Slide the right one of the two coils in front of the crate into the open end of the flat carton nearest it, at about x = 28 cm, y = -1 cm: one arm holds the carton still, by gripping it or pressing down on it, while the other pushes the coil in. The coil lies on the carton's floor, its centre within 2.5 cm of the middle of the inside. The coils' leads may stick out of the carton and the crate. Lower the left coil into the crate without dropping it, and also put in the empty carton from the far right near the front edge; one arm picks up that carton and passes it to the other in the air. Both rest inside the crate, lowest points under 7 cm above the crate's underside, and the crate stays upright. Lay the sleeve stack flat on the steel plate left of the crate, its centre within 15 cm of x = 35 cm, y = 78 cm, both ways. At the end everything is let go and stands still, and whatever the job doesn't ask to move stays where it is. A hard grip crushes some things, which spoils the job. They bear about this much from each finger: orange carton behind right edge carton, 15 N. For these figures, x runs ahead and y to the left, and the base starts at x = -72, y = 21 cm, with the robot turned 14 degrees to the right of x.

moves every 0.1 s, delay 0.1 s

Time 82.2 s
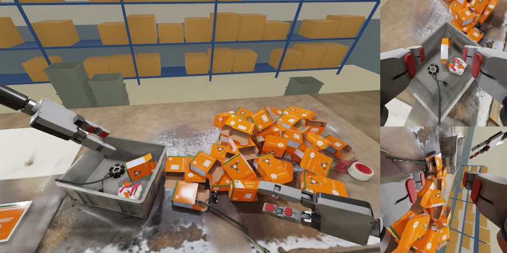C538 R568644325420537547468407519106e661548262 L413625376550582528549499413105e372557291 E500539

hold
hold
hold
hold
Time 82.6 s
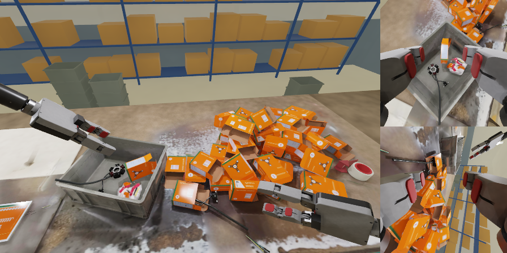C538 R568644325420537547468407519106e661548262 L413625376550582528549499413105e372558291 E500539

hold
hold
hold
hold
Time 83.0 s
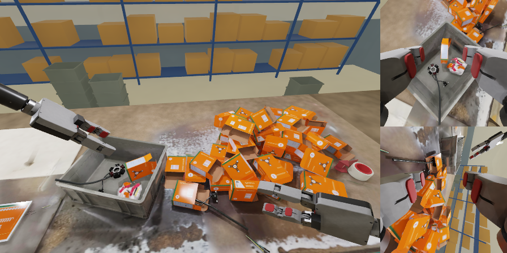C538 R568644325420537547468407519106e661548262 L413625376550582528549500413105e372558291 E500539

hold
hold
hold
hold
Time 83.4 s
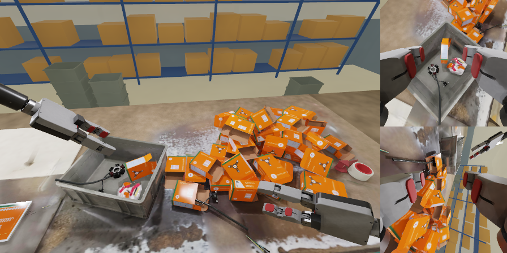C538 R568644325420537547468407519106e661548262 L413625376550582528549500413105e372558291 E500539

done
